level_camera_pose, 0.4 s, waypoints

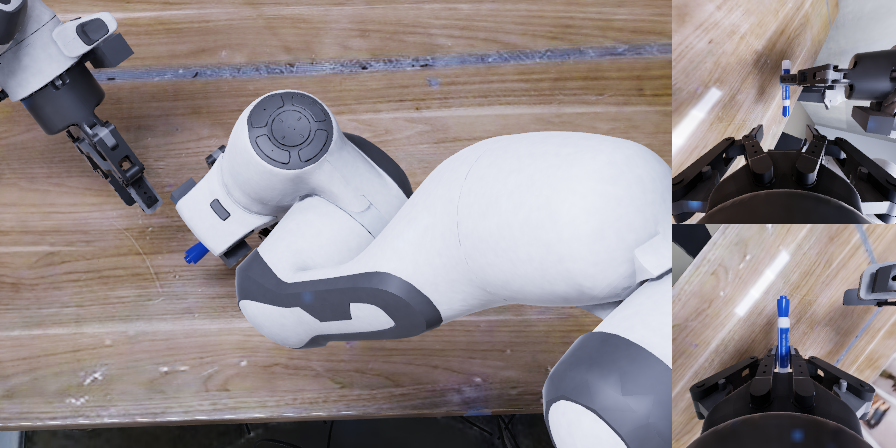R -102 1016 470, -20 96 22, -65 -30 70, 17. L -213 970 467, 52 65 -55, 44 -76 -48, 67. Camera 1134, 0 91 41, 100 0 0
R475754367480596522435470570017 L447743367552565445544424452067

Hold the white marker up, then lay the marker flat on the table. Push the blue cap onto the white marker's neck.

R477770364498600502432498574000 L435737382552564444544423453085
